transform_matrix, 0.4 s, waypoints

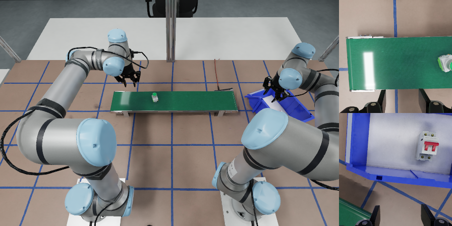R 491 -524 153, 0 -1 -100, -88 -48 0, 56. L 567 224 170, 0 0 -100, 0 -100 0, 47. Camera -106 10 956, 53 0 -85, 0 -100 0
right matrix: 0.481 -0.877 0.005 0.491 -0.877 -0.481 -0.007 -0.524 0.009 -0.001 -1.000 0.153; gripper: 0.056
left matrix: 1.000 -0.005 0.000 0.567 -0.005 -1.000 -0.001 0.224 0.000 0.001 -1.000 0.170; gripper: 0.047

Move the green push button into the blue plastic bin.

right matrix: 0.626 -0.780 -0.002 0.514 -0.780 -0.626 -0.006 -0.353 0.003 0.005 -1.000 0.154
left matrix: 1.000 -0.004 0.000 0.543 -0.004 -1.000 -0.001 0.359 0.000 0.001 -1.000 0.177
